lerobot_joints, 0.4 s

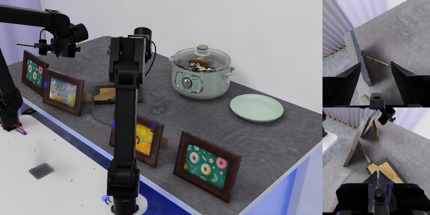R joints 40 118 99 -31 -42 -57, 331 113 174, -5 82 -56, 93 23 27, 3. L joints -8 81 63 -64 -51 -63, 270 400 170, 20 76 -62, 88 -42 -24, 62. Camera -496 -897 772, 63 59 -50, 68 -73 1
{"right_j1.pos": 39.5, "right_j2.pos": 117.7, "right_j3.pos": 99.3, "right_j4.pos": -30.8, "right_j5.pos": -42.0, "right_j6.pos": -56.5, "right_grip.pos": 4, "left_j1.pos": -8.5, "left_j2.pos": 81.3, "left_j3.pos": 63.2, "left_j4.pos": -64.4, "left_j5.pos": -51.2, "left_j6.pos": -62.5, "left_grip.pos": 70}

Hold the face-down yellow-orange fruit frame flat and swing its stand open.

{"right_j1.pos": 35.8, "right_j2.pos": 141.2, "right_j3.pos": 128.3, "right_j4.pos": -43.9, "right_j5.pos": -36.1, "right_j6.pos": -36.6, "right_grip.pos": 0, "left_j1.pos": -16.1, "left_j2.pos": 80.2, "left_j3.pos": 59.2, "left_j4.pos": -49.7, "left_j5.pos": -37.0, "left_j6.pos": -41.6, "left_grip.pos": 71}
